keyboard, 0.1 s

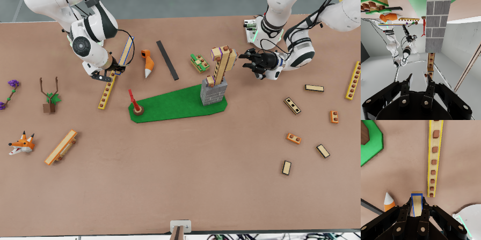R -345 967 639, 8 94 32, -97 0 23, 31. L 269 821 584, -90 -37 -24, 26 -2 -97, 47. Camera 1046, -2 94 34, 100 2 0

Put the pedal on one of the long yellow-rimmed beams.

R> f3 x31 L> x1
